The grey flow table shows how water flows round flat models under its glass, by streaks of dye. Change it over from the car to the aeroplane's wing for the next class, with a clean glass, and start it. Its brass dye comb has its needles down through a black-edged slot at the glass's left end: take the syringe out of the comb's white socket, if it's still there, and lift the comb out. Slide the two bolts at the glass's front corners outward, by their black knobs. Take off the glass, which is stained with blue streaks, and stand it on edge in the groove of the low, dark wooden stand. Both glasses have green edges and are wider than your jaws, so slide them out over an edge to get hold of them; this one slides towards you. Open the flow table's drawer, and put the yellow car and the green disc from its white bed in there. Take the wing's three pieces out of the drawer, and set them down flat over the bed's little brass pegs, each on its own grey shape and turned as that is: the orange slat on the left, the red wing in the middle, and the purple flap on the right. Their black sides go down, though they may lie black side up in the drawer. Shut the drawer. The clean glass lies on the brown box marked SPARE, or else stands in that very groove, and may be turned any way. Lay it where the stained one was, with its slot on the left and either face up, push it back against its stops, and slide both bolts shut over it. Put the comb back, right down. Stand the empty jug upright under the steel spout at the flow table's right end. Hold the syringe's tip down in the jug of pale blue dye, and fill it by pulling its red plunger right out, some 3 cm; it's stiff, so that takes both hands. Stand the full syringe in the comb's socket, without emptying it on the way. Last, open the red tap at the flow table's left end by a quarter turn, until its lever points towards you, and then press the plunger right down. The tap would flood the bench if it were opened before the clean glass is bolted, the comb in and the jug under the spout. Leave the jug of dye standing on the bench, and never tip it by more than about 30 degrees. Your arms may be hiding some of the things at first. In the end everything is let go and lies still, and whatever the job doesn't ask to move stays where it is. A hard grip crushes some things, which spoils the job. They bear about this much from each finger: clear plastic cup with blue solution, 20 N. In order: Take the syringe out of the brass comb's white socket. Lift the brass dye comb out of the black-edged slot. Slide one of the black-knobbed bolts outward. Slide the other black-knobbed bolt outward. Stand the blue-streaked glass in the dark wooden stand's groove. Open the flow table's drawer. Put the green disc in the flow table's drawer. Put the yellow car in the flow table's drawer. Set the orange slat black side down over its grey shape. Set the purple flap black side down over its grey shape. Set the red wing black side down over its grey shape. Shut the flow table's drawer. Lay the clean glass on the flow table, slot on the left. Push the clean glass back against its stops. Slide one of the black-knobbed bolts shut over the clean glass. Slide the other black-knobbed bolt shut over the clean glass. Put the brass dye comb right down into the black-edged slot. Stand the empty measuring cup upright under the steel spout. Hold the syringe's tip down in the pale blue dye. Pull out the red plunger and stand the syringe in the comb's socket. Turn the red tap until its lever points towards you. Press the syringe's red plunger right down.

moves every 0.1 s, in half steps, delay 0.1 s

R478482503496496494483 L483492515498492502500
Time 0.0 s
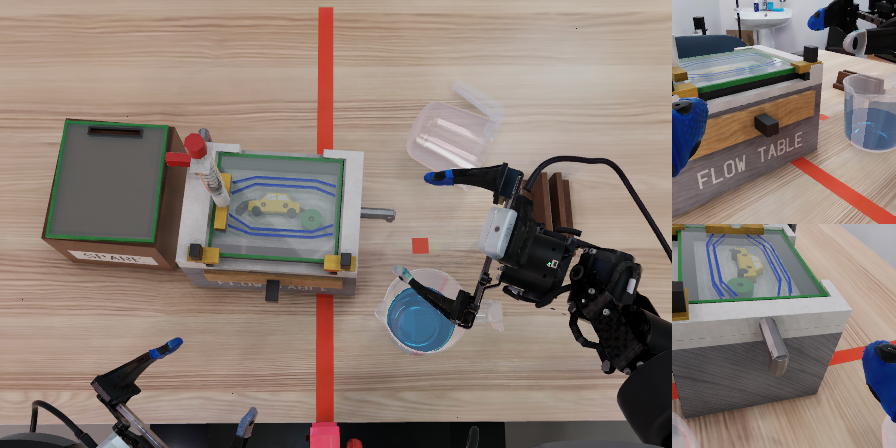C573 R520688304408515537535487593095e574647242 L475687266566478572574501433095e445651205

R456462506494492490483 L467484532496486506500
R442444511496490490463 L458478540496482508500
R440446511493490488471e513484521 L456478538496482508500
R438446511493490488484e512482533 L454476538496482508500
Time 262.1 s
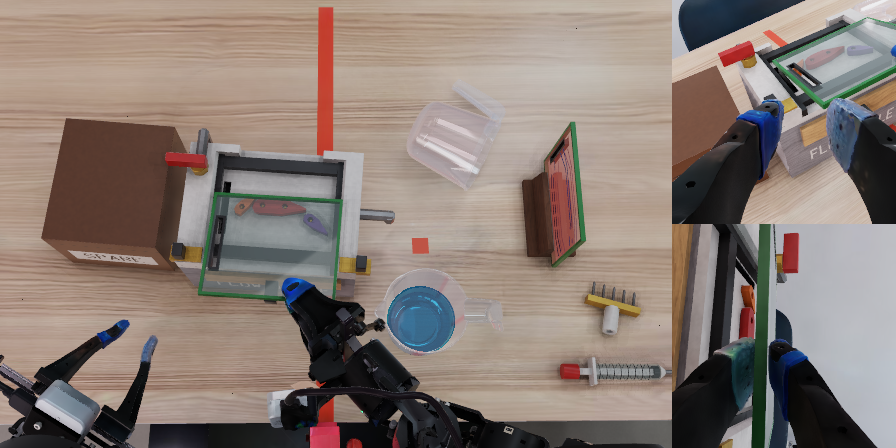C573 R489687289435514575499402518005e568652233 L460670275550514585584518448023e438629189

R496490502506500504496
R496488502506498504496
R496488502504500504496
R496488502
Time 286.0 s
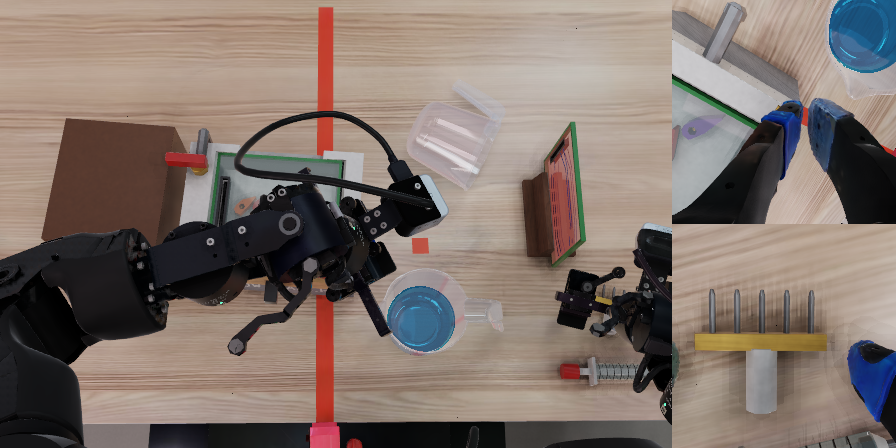C573 R584722288511595528596497472081e582639230 L512685294531594516544500410005e444644272

R498500502502500502484
R500500502500500500484
R500500500500500500484
R500500500500500500484
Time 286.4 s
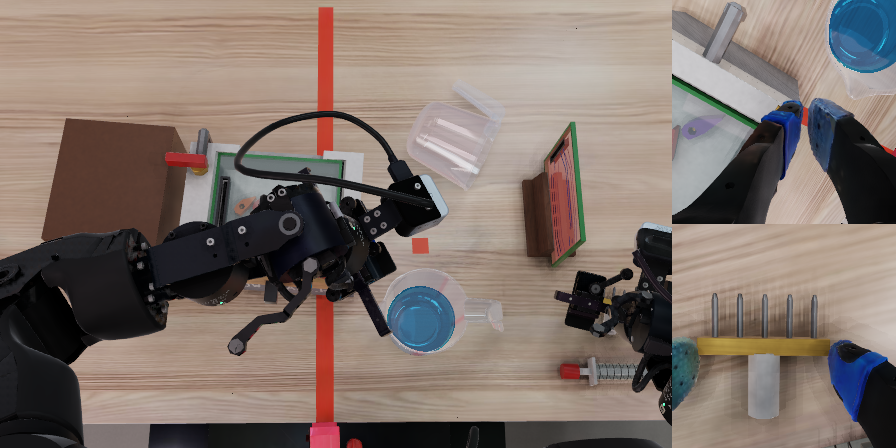C573 R584722289511595529596498473062e581639230 L512685294531594516544500410005e444644272

R500500500500500500492
R500500500500500500492
R500500500500500500492
hold
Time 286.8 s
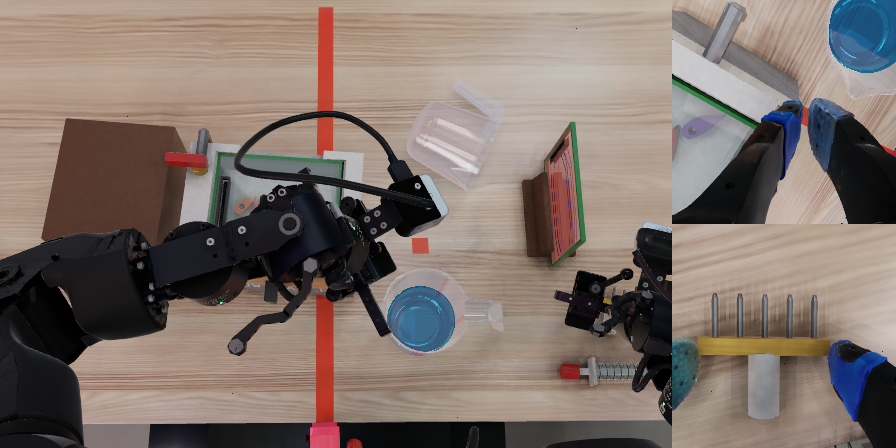C573 R584722289511595529596498473062e582639230 L512685294531594516544500410005e444644272

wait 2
R500480500 L490498510508498496500
R500460500 L483496519516494491500
R500454498502502500490 L469494530523490489500
R502458496502502500490 L466494534529490485500
R487470487504504506490 L466488538531488484500
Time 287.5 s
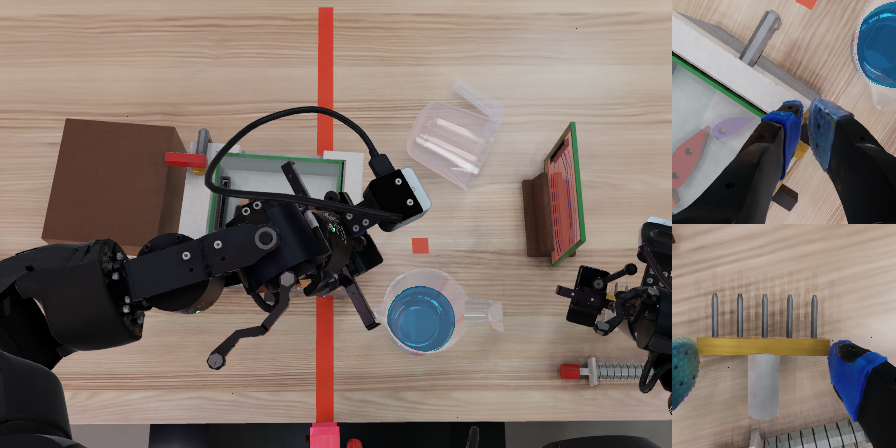C573 R583716289510595530596499472062e584636229 L510683298537588529547509412005e439644269

R477472483506506508490 L466486536529486485500e460512452
R461468478507508512490 L473484531527488485500e470514453
R449462476509508518490e494492450 L477488523523490487500
R451464478509506516490e485500447 L483492517517492489500
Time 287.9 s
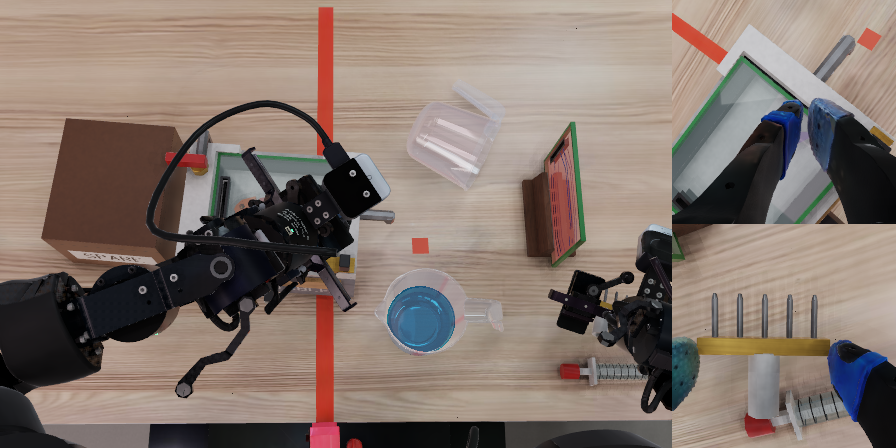C573 R577711286505594533594506468062e585632225 L505679306543576549555521419005e432645262

R447466487509508520490 L485490519517492489507
R438464493507508524490 L485488519519492489507
R436456505509506524490 L485488519519492489505
R460472504507504516490e473524471 L488494511512494493500
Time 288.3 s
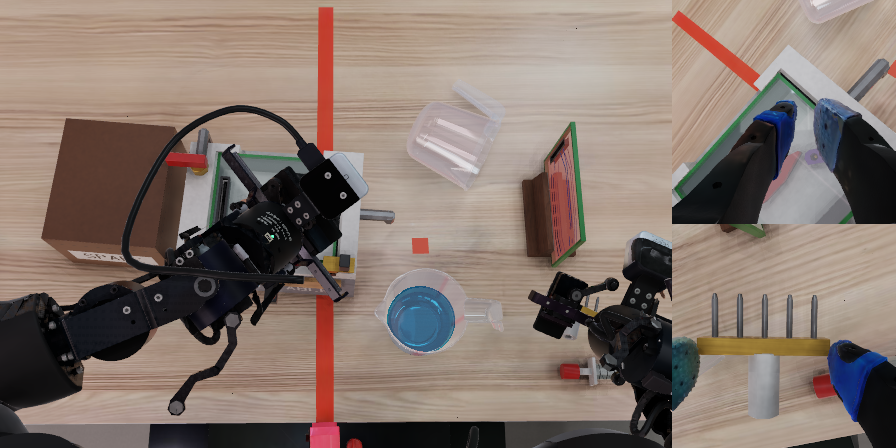C573 R565702285493591540591522464062e583632217 L502676310547563562561528426011e429645257

R465474520505502516490e467538484 L490496508512494493506
R458470536507504522490 L491490512516492491506
R449456555511504525490 L489490515519492489500
R468468540509502516490 L490496510512494493500
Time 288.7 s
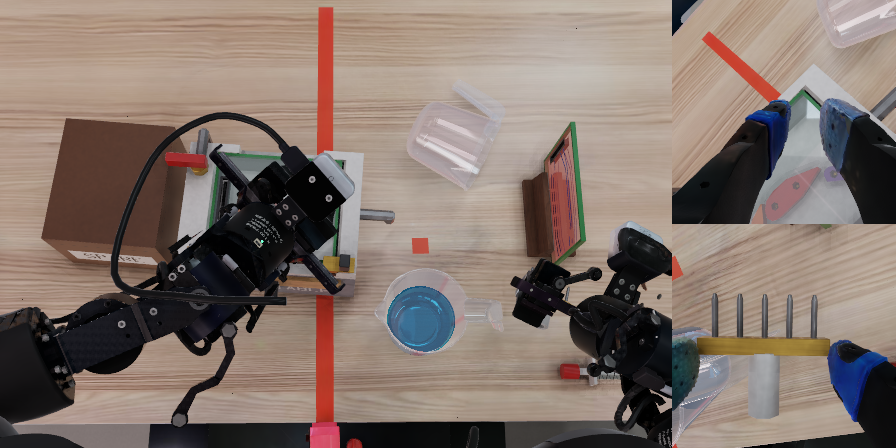C573 R558698287484590541587533464062e579637214 L501674312547554569565531431016e427645255

R470472545507502516490e473540517 L490500508510494494507
R462472552505502522490e463552530 L489494515516492491507
R457464570511504525490 L487496515519492489500
R475472553509504516490 L490502508512494493500e503512478
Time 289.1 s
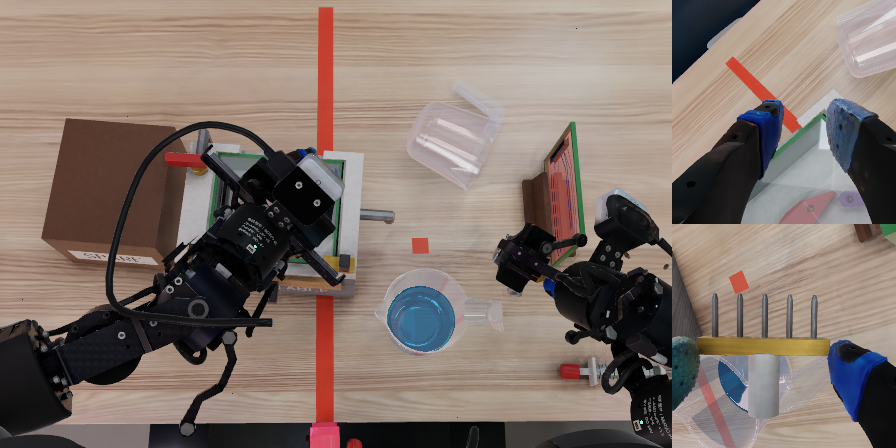C573 R550692296471585545581547464062e574644219 L501670315549540578571534438023e427646252

R472476549507502518490 L488504509510494496506e507516476
R465476556505504522490e462540544 L490498510516492491506
R459470568507504524490e453544554 L492498508517492489500
R469472554507504520490 L494504504510494494500
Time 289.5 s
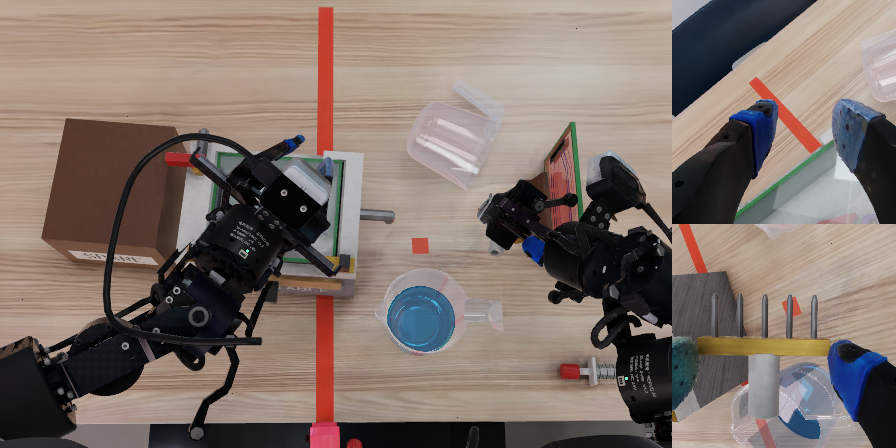C573 R545689304464580547575555464062e571649225 L499669317547529583575537445028e427648248

R468472552507504518490 L494502506512494491505
R463474554507506522490 L494498508517492489505
R453470564509506526490e448526551 L492502508517490489500e523524469
R466478546507504518490e454522538 L496506502510494494500e521522471
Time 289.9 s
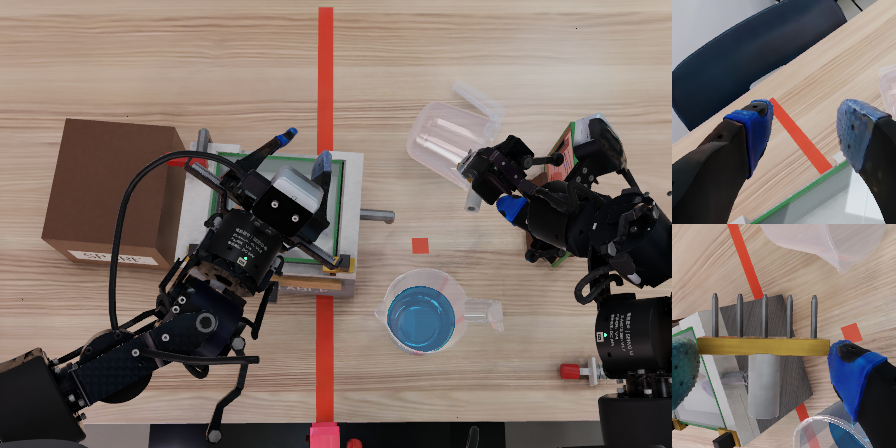C573 R538684315454572552565567464062e564654234 L497667319544514588580538454033e429651246

R460474544509504518490 L496506500508494494500
R454470548509506520490 L498504502512494491500
R447468557511508523490 L494502506516492491500
R460476538507504516490 L496506502510496494500e525518475
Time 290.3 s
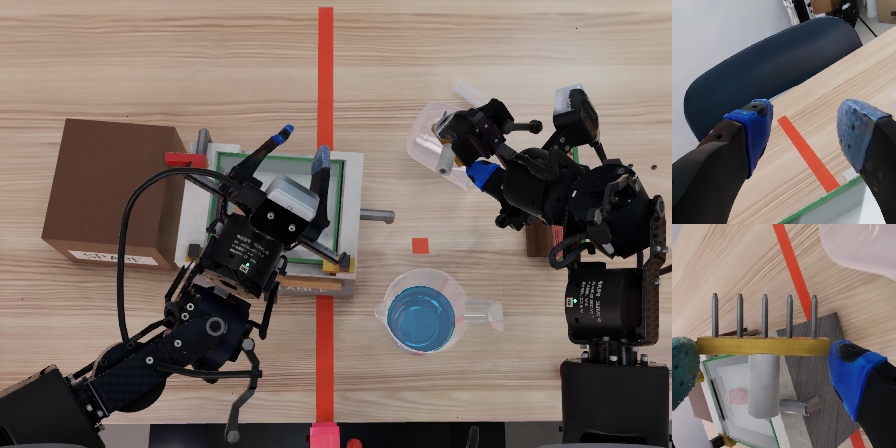C573 R531680324448564557554576465062e556658241 L497667320542503591584537460033e432654242

R453476530507502514490e455508522 L498506500506496496500e523516473
R446470535511504515490e447508521 L498506500504494496500
R432464539513506519490 L500508500504496496500
R453472528511504514490 L498504502
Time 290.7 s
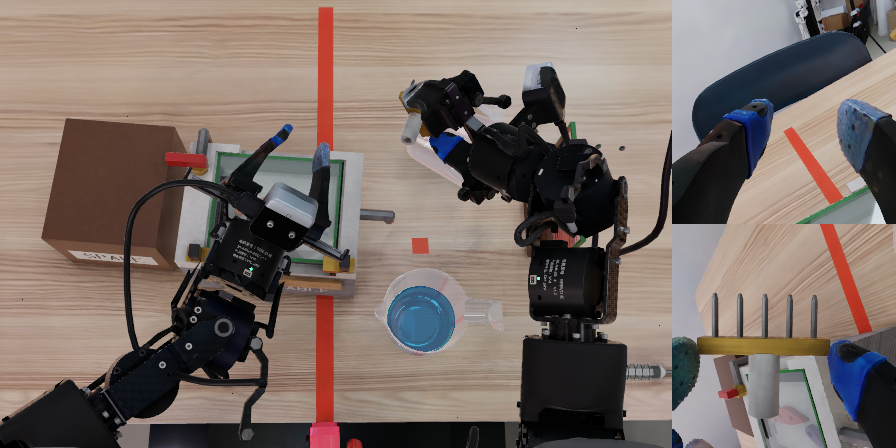C573 R522676331444555562546583467062e548659245 L497666321540497592586536464033e436656239

R453476520510500510490 L498504506
R453478520510502508490 L500502508e519510487
R449476518510500508490 L500502510e523512487
R457476514508500508490 L498506508500496498500
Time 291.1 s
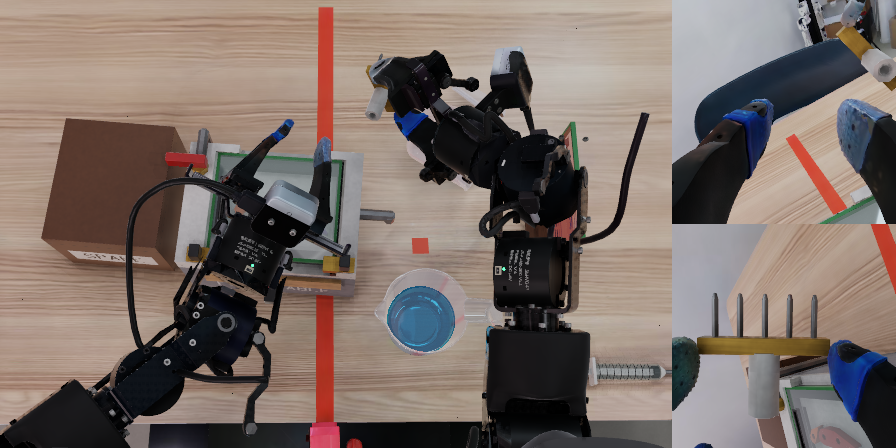C573 R513672335442548566540587472062e542659247 L497666322540494592586537465033e438657238

R467480512506500506490e496498508 L500510504
R478488509e506498506 L500506504
R484492505504498500490 L502502506
R492494506 L502502510
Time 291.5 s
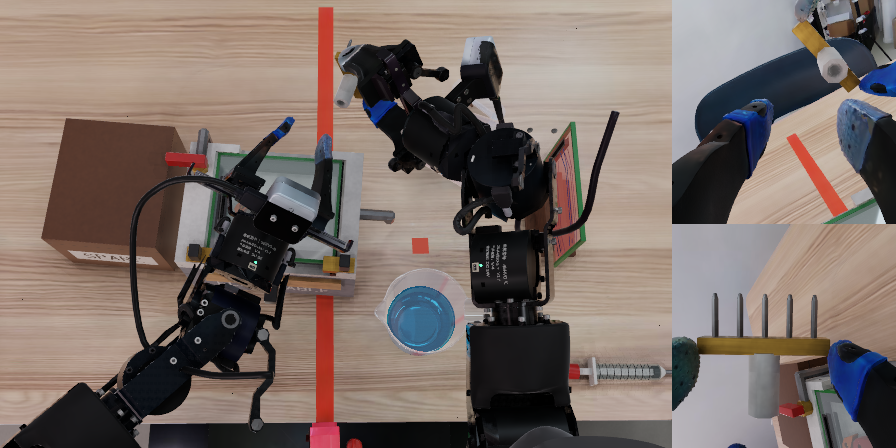C573 R506669337440543567537590475062e540659249 L497667323538495592587536466033e440658238

R486490505504500500490 L503500512
R484490507 L503500514
R482490505504500502490 L503500512e516506499
R484488505 L503500512e516506497
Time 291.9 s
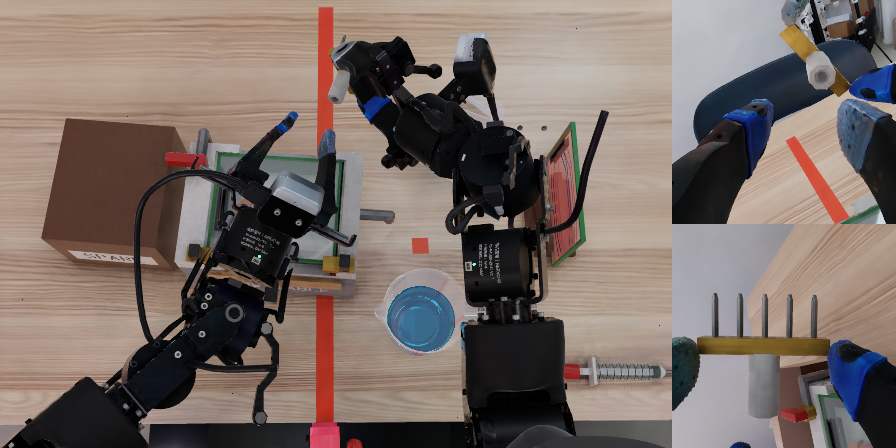C573 R504668337440542568537590476062e539659249 L498666324539494592587536466033e441659239

R486492505e504500504 L500502510
R492494504e508500504 L500508504
R498496502 L498506502
R506498502 L498504502
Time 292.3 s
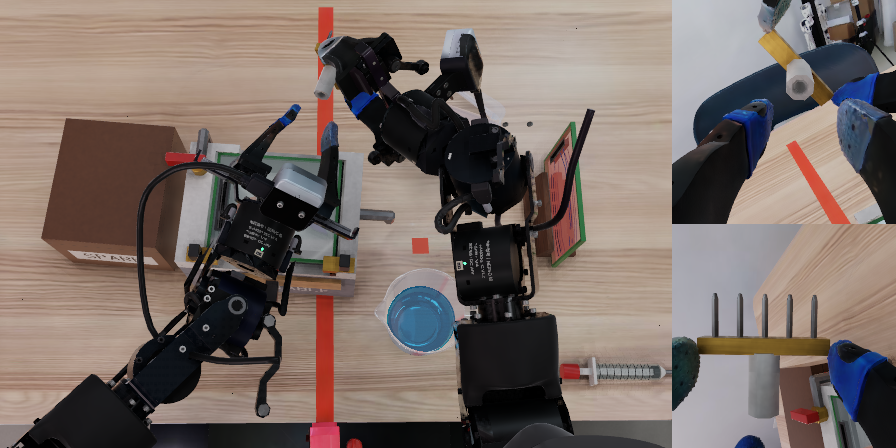C573 R502667338440541569536590478062e539659250 L499666326539494592587536466033e443659239

R502498502 L498504502
L498504502
L498504500
hold
